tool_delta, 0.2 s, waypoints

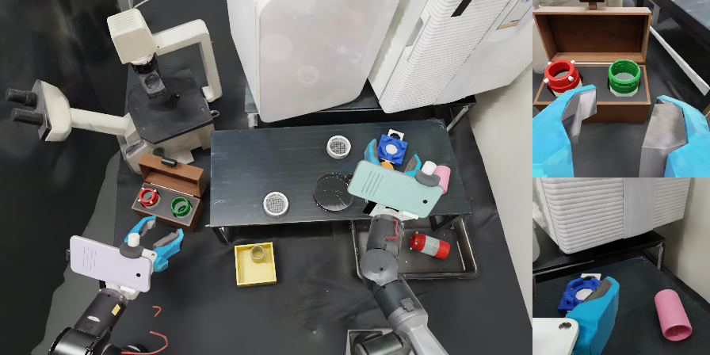R 279 692 356, 36 25 90, 93 0 -37, 81. L -243 797 218, 26 50 82, 95 -1 -30, 51. Camera 910, 0 92 40, 100 0 0

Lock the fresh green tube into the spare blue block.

R487501511500499499501 L500500500500500500501
